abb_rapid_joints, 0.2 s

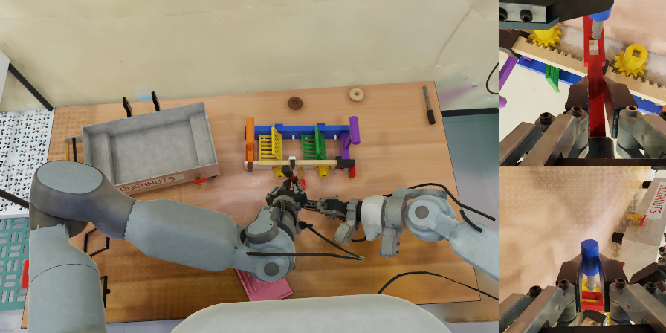R joints -46 20 -28 104 -62 27 12, 365 -114 59, 30 83 -47, 2 49 87, 15. L joints -4 -70 81 -115 76 33 72, 422 -101 88, 71 -30 -64, 5 93 -37, 12. Camera 101 26 965, 38 -2 -92, -6 -100 0
T_ROB_R: MoveAbsJ [-45.7,20.4,-28.1,103.8,-61.7,27.0,12.1], vmax, fine, tool0;
T_ROB_R: g_MoveTo 14.6;
T_ROB_L: MoveAbsJ [-3.8,-70.3,80.8,-114.8,76.0,33.2,72.2], vmax, fine, tool0;
T_ROB_L: g_MoveTo 11.9;

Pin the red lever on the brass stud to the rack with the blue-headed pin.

T_ROB_R: MoveAbsJ [-45.5,20.2,-28.2,103.8,-61.4,27.1,12.1], vmax, fine, tool0;
T_ROB_R: g_MoveTo 0.0;
T_ROB_L: MoveAbsJ [-3.8,-70.2,80.5,-114.8,75.8,33.1,72.1], vmax, fine, tool0;
T_ROB_L: g_MoveTo 0.0;
